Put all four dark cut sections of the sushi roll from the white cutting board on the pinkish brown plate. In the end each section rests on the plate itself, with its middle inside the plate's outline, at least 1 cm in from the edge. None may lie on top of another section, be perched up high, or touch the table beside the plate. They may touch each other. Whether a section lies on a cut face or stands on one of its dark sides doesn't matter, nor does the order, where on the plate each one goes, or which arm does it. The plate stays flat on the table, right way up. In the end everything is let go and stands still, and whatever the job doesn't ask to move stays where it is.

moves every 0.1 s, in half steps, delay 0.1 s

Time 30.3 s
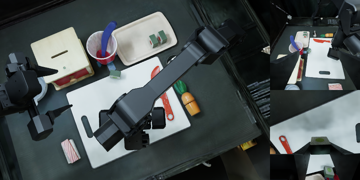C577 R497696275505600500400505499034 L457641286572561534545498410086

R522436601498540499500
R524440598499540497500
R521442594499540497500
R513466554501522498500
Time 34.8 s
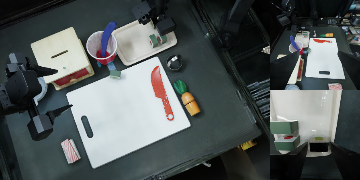C577 R517713364503600493454508589049 L457641286572561534545498410086

hold
R500474500
R500448500
R503436486498508508492
R507436470497516519492
R517436437495522527500
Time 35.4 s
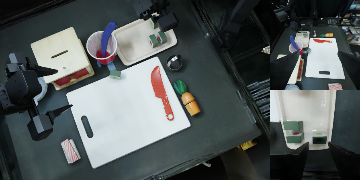C577 R518702361497600492459506591038 L457641286572561534545498410086

R525436412494524529500
R527440404493526530500
R526442407493526530500
R516466447495516518500
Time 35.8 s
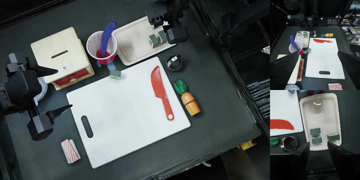C577 R522689343475597492474502597040 L457641286572561534545498410086

R506488485499506506500
R500502504
R500500500
hold
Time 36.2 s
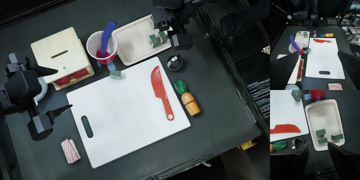C577 R523688341473596492476501597040 L457641286572561534545498410086

hold
R491502500
R468506492503506504500
R439512482503510508500
R413516468503514515500
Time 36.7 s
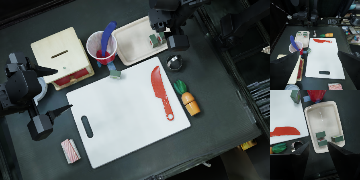C577 R517689340470595495480499598040 L457641286572561534545498410086

R398524454502516519500
R392530439500518522500
R392536430496520525500
R401538422493520526500
